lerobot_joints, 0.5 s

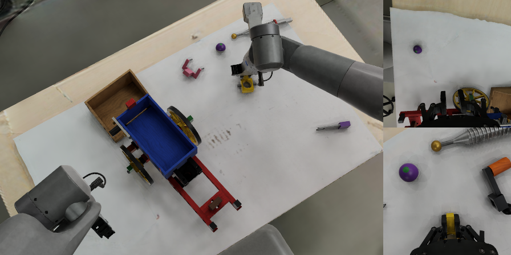R joints 52 39 -69 -63 126 33 -57, 532 -305 17, 24 -9 -97, -42 -91 -1, 12. L joints -119 36 133 -109 111 -54 33, 361 172 197, -1 -1 -100, 98 20 -1, 20. Camera 189 64 1038, 27 -16 -95, -51 -86 0
{"right_j1.pos": 52.1, "right_j2.pos": 38.6, "right_j3.pos": -69.2, "right_j4.pos": -62.9, "right_j5.pos": 125.7, "right_j6.pos": 32.7, "right_j7.pos": -57.3, "right_grip.pos": 16, "left_j1.pos": -118.7, "left_j2.pos": 36.1, "left_j3.pos": 132.8, "left_j4.pos": -108.6, "left_j5.pos": 111.0, "left_j6.pos": -54.0, "left_j7.pos": 33.0, "left_grip.pos": 29}

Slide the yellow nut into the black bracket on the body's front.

{"right_j1.pos": 53.2, "right_j2.pos": 40.8, "right_j3.pos": -68.1, "right_j4.pos": -67.0, "right_j5.pos": 128.5, "right_j6.pos": 33.3, "right_j7.pos": -61.3, "right_grip.pos": 0, "left_j1.pos": -118.7, "left_j2.pos": 36.1, "left_j3.pos": 132.8, "left_j4.pos": -108.6, "left_j5.pos": 111.0, "left_j6.pos": -54.0, "left_j7.pos": 33.0, "left_grip.pos": 28}
